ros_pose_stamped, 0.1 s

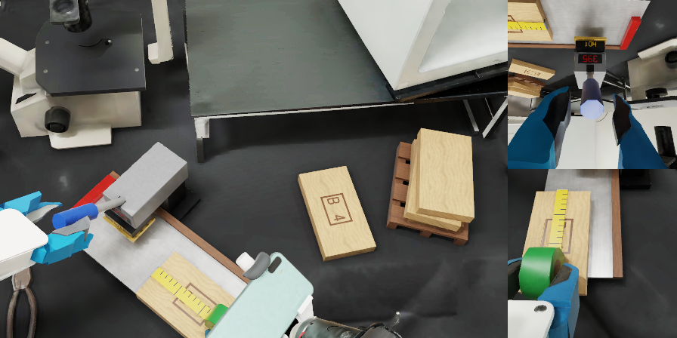R 234 -36 69, 48 47 -74, 70 -72 -1, 39. L 376 166 205, 54 -52 -67, 70 72 0, 40. Camera 3 5 918, 50 -12 -85, -15 -99 6
right_pose: {position: {x: 0.2337, y: -0.0357, z: 0.0685}, orientation: {x: -0.865, y: -0.351, z: -0.332, w: 0.138}}
right_gripper: {position: 0.0387}
left_pose: {position: {x: 0.3760, y: 0.1662, z: 0.2047}, orientation: {x: 0.343, y: 0.846, z: -0.152, w: 0.380}}
left_gripper: {position: 0.0401}

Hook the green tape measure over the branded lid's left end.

right_pose: {position: {x: 0.2316, y: -0.0370, z: 0.0658}, orientation: {x: -0.864, y: -0.356, z: -0.327, w: 0.139}}
right_gripper: {position: 0.0495}
left_pose: {position: {x: 0.3759, y: 0.1664, z: 0.2047}, orientation: {x: 0.343, y: 0.846, z: -0.151, w: 0.380}}
left_gripper: {position: 0.0420}
